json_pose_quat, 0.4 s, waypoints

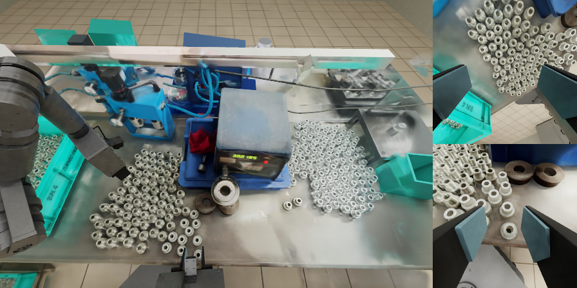R 377 93 60, 49 50 -72, 72 -69 1, 40. L 388 401 192, 0 -3 -100, -1 -100 3, 82. Camera 416 55 642, 40 35 -85, 67 -74 1
{"right": {"position": [0.377, 0.093, 0.060], "rotation": [0.144, -0.852, -0.363, -0.349], "gripper": 0.040}, "left": {"position": [0.388, 0.401, 0.192], "rotation": [0.015, 1.000, -0.003, -0.002], "gripper": 0.082}}

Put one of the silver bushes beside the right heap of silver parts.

{"right": {"position": [0.384, 0.092, 0.038], "rotation": [0.140, -0.857, -0.357, -0.345], "gripper": 0.035}, "left": {"rotation": [0.015, 1.000, -0.003, -0.001]}}
